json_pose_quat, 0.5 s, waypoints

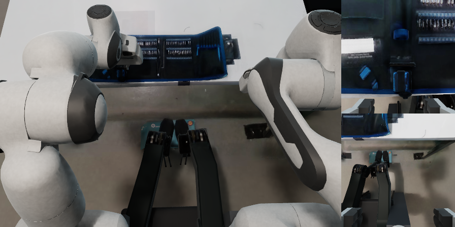R 331 -256 307, 1 2 -100, -1 -100 -2, 78. L 578 208 79, -1 -1 -100, -2 -100 1, 53. Camera -18 29 986, 40 -1 -91, -3 -100 0
{"right": {"position": [0.331, -0.256, 0.307], "rotation": [0.008, -1.000, 0.007, -0.007], "gripper": 0.078}, "left": {"position": [0.578, 0.208, 0.079], "rotation": [0.004, 1.000, -0.012, -0.003], "gripper": 0.053}}

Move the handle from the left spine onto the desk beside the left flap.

{"left": {"position": [0.590, 0.205, 0.064], "rotation": [0.001, 1.000, -0.008, 0.000], "gripper": 0.056}}
